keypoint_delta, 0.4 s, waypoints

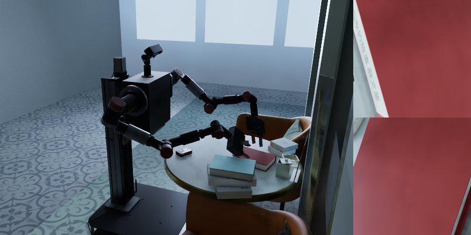R 405 817 1682, 69 66 29, -19 56 -81, 70. L 487 820 1795, -1 71 -70, -71 -49 -50, 70. Base. Head 0 52. Camera 909, 0 34 94, 100 0 0

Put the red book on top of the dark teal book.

R500532500500500501500500501 L499532499499499499498500499 B500500500 E500500
